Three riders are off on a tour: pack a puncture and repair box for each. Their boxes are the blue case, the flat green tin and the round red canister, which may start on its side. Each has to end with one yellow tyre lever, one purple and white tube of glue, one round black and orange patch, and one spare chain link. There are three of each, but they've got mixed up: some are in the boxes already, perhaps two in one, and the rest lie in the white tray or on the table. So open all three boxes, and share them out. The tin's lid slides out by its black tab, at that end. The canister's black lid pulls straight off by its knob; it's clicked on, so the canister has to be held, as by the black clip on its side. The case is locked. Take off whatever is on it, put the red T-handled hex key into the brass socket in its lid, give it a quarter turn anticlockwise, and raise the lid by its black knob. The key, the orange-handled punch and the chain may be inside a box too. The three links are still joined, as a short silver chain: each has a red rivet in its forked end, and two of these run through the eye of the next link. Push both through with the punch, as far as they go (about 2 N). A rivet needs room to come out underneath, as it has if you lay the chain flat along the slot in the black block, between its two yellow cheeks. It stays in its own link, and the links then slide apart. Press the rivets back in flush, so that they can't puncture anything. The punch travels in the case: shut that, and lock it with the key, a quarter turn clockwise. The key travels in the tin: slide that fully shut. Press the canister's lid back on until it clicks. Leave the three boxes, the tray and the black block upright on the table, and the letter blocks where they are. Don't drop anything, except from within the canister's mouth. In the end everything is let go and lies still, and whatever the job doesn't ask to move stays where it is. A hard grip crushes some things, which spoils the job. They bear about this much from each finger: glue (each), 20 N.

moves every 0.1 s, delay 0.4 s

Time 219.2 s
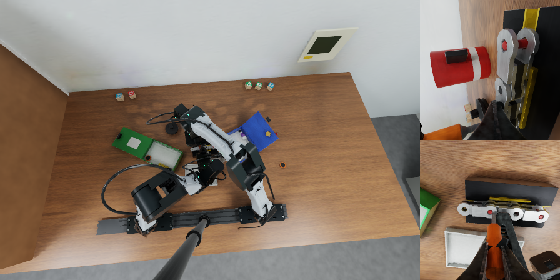C570 R486698319502600496598499519014 L488712319490541591506591459000

R497494500
R497494500
R497495500
R499495500
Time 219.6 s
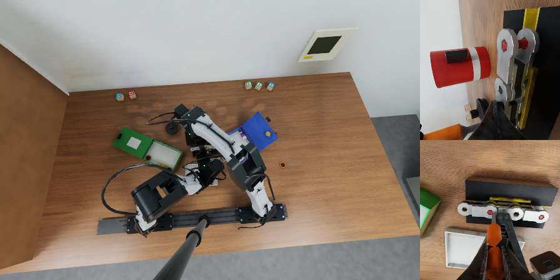C570 R486698319502600497598499519014 L488712319490541591506591459000

R500494500
R501494500
R501495500
R501495500
